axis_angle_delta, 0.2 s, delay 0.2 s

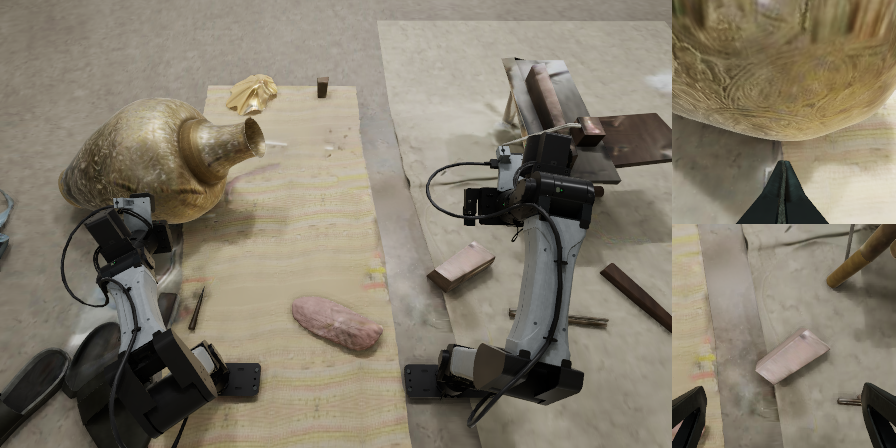R 271 -312 309, 47 -1 -88, -2 -100 0, 98. L 309 410 178, 79 12 -60, 14 -99 -1, 0. Camera -139 -10 950, 51 1 -86, 1 -100 0

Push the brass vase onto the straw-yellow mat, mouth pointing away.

left position: 0.2 0.1 0.2; rotation: -0.36 -0.93 -0.05 1.3
